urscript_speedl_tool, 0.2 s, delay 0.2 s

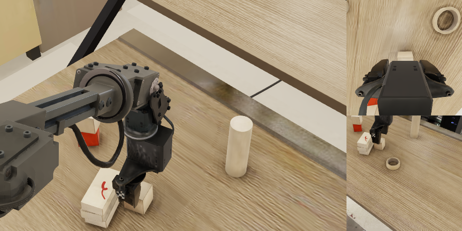R -41 528 422, -3 100 1, -42 0 -91, 50. Camera 576, 0 70 71, 100 0 0

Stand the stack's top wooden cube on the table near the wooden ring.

speedl(in_tool([0.002, 0.002, 0.037, 0.00, 0.00, 0.00]), a=5)
rq_move(0)
